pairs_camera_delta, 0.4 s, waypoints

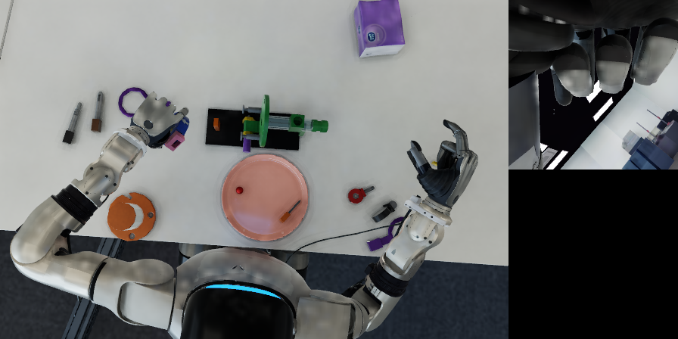R 288 -54 642, -45 -84 30, -70 54 46, 47, tips -16 -67 127, -16 -128 125, -1 -82 78, 13 -84 74, 29 -88 66. L -175 -87 803, 13 15 98, 57 -82 5, 72, tips 13 44 135, 11 137 134, 20 80 83, 32 82 74, 44 86 63. Camera 899, 0 -12 -99

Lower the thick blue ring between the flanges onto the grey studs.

R: position x=+0 y=+0 z=+0 rotation rx=+0.0 ry=-0.1 rz=+0.0 grip=+2 thumb thumb_x=+0 thumb_y=-1 thumb_z=+0 index index_x=+0 index_y=+1 index_z=+0 ring ring_x=+0 ring_y=+0 ring_z=+0 | L: position x=+72 y=-10 z=-12 rotation rx=-16.1 ry=+9.6 rz=-20.5 grip=-42 thumb thumb_x=+0 thumb_y=+0 thumb_z=+0 middle middle_x=+0 middle_y=+0 middle_z=+0
